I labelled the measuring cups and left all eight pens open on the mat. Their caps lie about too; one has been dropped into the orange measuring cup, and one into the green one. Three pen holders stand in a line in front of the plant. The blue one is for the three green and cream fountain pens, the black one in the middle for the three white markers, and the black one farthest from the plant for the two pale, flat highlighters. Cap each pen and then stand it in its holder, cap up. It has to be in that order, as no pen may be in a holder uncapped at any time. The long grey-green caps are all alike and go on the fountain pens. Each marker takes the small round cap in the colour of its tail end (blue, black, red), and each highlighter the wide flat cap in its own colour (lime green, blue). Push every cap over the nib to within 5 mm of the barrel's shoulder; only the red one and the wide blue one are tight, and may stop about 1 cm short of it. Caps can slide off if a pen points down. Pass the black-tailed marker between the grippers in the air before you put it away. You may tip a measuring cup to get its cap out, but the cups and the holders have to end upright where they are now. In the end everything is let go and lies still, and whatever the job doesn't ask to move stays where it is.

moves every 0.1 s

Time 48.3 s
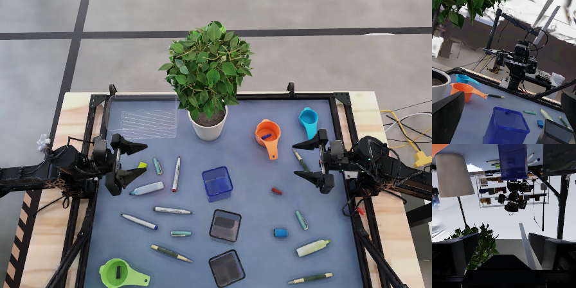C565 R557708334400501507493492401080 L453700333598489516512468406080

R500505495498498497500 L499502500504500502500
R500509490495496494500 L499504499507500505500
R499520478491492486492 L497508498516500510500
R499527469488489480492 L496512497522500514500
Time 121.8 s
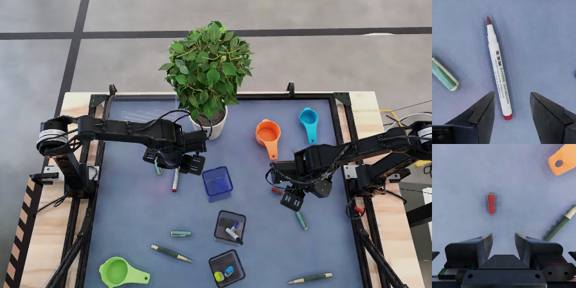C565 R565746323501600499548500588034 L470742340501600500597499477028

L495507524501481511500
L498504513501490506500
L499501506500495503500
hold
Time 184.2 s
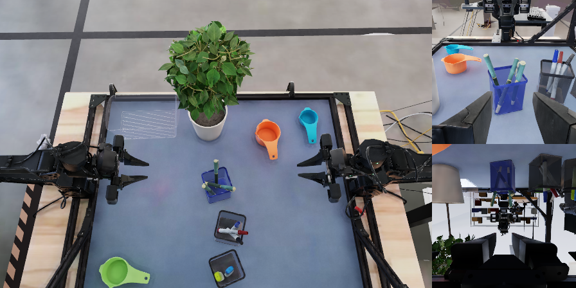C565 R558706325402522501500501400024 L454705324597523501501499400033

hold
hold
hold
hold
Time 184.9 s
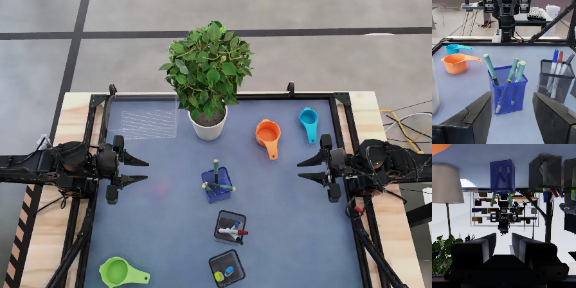C565 R558706325402522501500501400024 L454705324597523501501499400033

done
